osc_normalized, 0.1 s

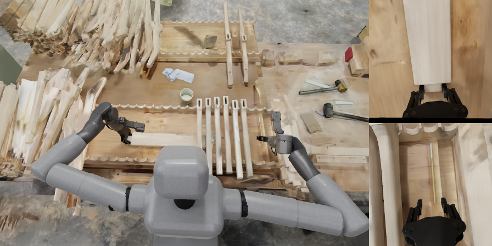R 385 -397 66, 53 0 -85, 1 -100 1, 45. L 370 328 18, 0 -17 -98, -100 0 0, 40. Camera -146 -10 1117, 50 3 -87, 5 -100 -1

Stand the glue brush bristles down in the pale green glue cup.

[-0.003, 0.000, -0.009, 0.000, 0.000, 0.000, -0.21, 0.000, 0.000, 0.000, 0.000, 0.000, 0.000, -0.08]
